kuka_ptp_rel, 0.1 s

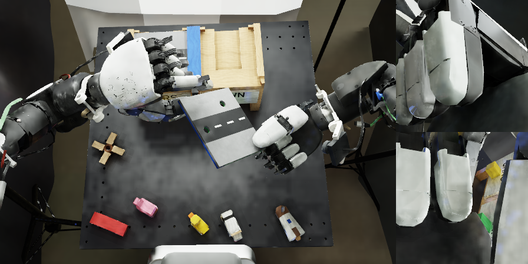R joints -31 -80 107 80 -82 -27, 357 -69 178, 1 84 54, 21 -53 82, 7, tips 40 88 65, 40 56 69, 22 74 4, 36 74 -10, 49 73 -28. L joints 30 -69 87 39 -86 25, 426 18 219, -19 -84 -50, 21 -53 82, 36, tips 24 -101 84, 23 -39 86, 23 -73 23, 39 -70 12, 57 -68 2. Camera 129 -10 839, 35 4 -94, 0 -100 -5

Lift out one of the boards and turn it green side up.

R: GRIP(0.0)
L: PTP_REL {A1 0.30, A2 0.35, A3 -1.24, A4 -0.13, A5 0.26, A6 0.76}
L: GRIP(42.0)
